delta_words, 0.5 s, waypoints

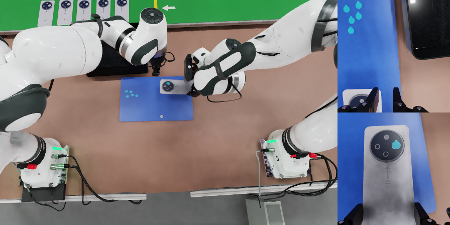R 98 970 439, -35 94 1, 5 1 100, 74. L -50 915 495, -1 100 2, 6 -2 100, 24. Camera 1029, 0 95 31, 100 0 0

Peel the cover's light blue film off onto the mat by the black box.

R left 31 down 40 near 23 tipaway 1 ccw 4 close 13 L right 3 down 20 near 44 tipnear 1 ccw 6 close 1
